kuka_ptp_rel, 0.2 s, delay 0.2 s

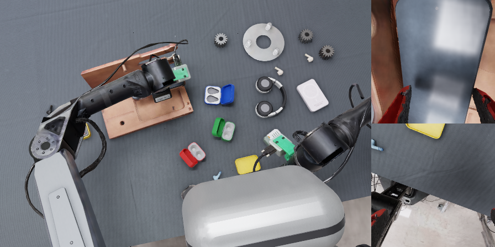R joints 32 134 -23 -3 -89 91, 186 -187 161, -14 5 -99, 35 -93 -9, 98. L joints -28 164 -90 32 84 6, 533 93 92, 30 4 -95, -95 -11 -31, 56. Camera 165 84 1024, 24 -5 -97, -21 -98 0

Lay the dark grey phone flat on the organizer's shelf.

L: PTP_REL {A1 -0.69, A2 -0.64, A3 1.78, A4 -0.61, A5 0.77, A6 -0.88}
L: GRIP(55.6)
